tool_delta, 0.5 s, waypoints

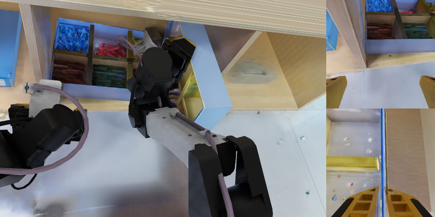R 206 453 439, 66 -4 75, -10 -100 3, 4. L -86 582 286, 5 58 81, 100 -9 1, 93. Camera 691, 25 84 48, 96 -29 0

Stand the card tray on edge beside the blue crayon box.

R504493510499498502496 L500500500500500500501
